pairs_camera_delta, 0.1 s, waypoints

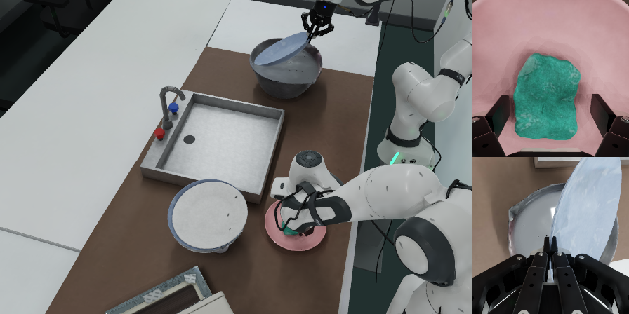R 274 -440 1528, -29 67 68, -90 -42 3, 4. L 192 221 1337, 0 63 78, -49 -68 55, 82. Camera 1192, 0 -63 -77

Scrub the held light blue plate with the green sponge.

R: position x=+10 y=-13 z=+12 rotation rx=+1.9 ry=+5.3 rz=+0.7 grip=-4 | L: position x=+0 y=+0 z=-1 rotation rx=+0.0 ry=+0.0 rz=-0.2 grip=-1
